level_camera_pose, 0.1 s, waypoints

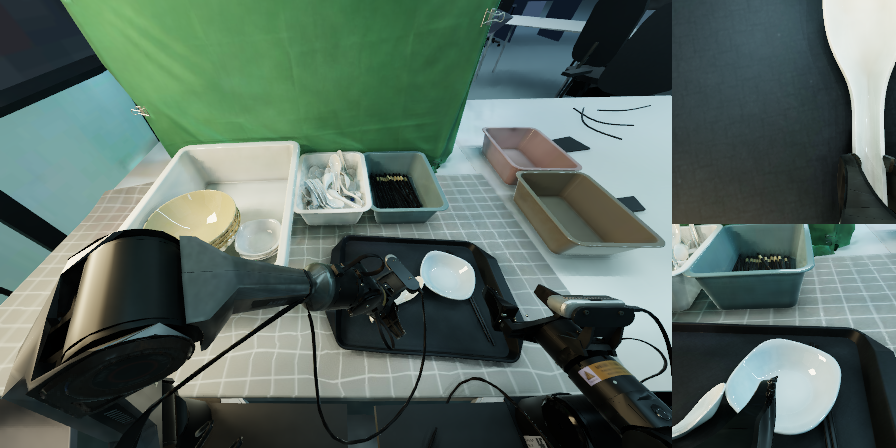R 325 402 179, -6 35 93, 100 5 4, 100. L 107 525 200, 37 91 20, 49 0 -87, 13. Camera 545, -1 75 66, 100 2 0
R581600295494535593600505504100 L527631300537591520549500413013

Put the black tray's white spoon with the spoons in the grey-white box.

L526628300536591520549500413000
